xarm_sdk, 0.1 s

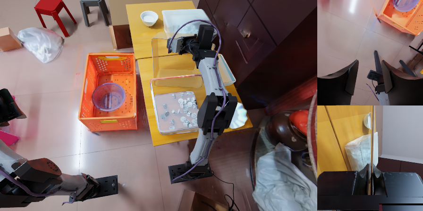R 615 -275 275, 85 36 -39, 44 -7 90, 6. L 270 431 280, 39 15 -91, 37 -93 1, 54. Camera 2 -6 844, 41 -14 -90, -16 -98 8
right.set_servo_cartesian([614.6, -275.5, 274.7, 113.3, -12.5, 107.6])
right.set_gripper_position(57)
left.set_servo_cartesian([269.6, 431.4, 280.3, 179.7, -24.7, 21.8])
left.set_gripper_position(524)

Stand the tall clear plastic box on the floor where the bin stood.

right.set_servo_cartesian([614.5, -275.1, 307.2, 109.0, -10.4, 109.1])
right.set_gripper_position(0)
left.set_servo_cartesian([270.2, 432.3, 279.2, 179.8, -24.6, 21.9])
left.set_gripper_position(530)
